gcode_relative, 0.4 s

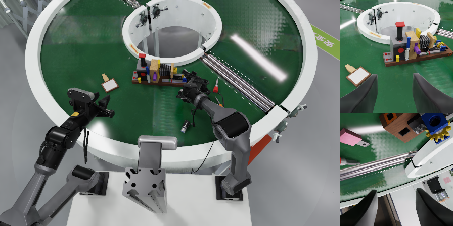R 483 -162 120, 79 -27 -56, 51 79 34, 44. L 254 224 281, 89 -25 -38, -27 -96 1, 40. Camera -145 -39 921, 47 1 -88, 4 -100 1

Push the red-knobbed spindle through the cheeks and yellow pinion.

T1 G91 G1 X-3.0 Y-17.8 Z-1.2 A11.8 B-0.3 C-10.4 S45.5
T2 G91 G1 X0.0 Y0.0 Z0.0 A0.0 B0.0 C0.0 S41.4
